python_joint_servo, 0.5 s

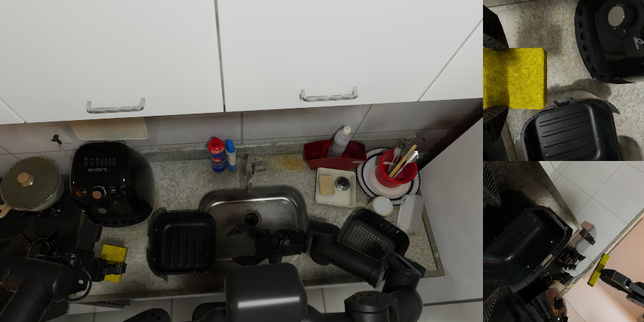R joints -24 -42 65 -97 12 -28 20, 286 86 134, 3 96 -28, 74 17 66, 94. L joints -56 122 -65 -135 101 54 3, 239 443 225, 25 -8 -96, -24 -97 2, 65. Camera 40 38 1377, 42 -2 -91, -6 -100 0
right.servo_j([-0.426, -0.739, 1.131, -1.689, 0.201, -0.497, 0.354])
right.gripper.move(0.094)
left.servo_j([-0.972, 2.123, -1.142, -2.347, 1.760, 0.945, 0.049])
left.gripper.move(0.065)

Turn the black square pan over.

right.servo_j([-0.459, -0.668, 1.118, -1.457, 0.549, -0.740, 0.062])
right.gripper.move(0.093)
left.gripper.move(0.054)
